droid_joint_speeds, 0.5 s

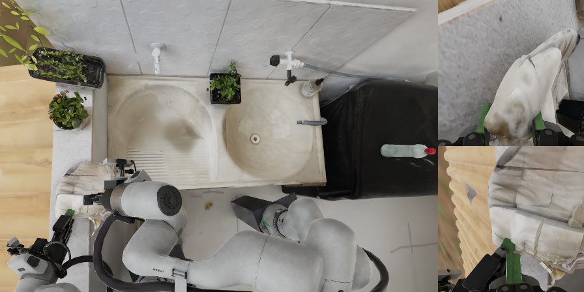R joints 90 13 -34 -111 49 161 41, 397 328 361, 24 67 -70, -24 -66 -72, 0. L joints -3 -45 44 -169 -37 153 17, 377 442 254, 68 -37 -63, 48 -43 77, 39. Camera 351 62 1170, 7 -20 -98, -37 -92 16

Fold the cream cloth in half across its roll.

[0.00, 0.00, 0.00, 0.00, 0.00, 0.00, 0.00, 0.99, -0.18, 0.17, 0.25, 0.23, 0.00, -0.08, 0.11, 0.88]
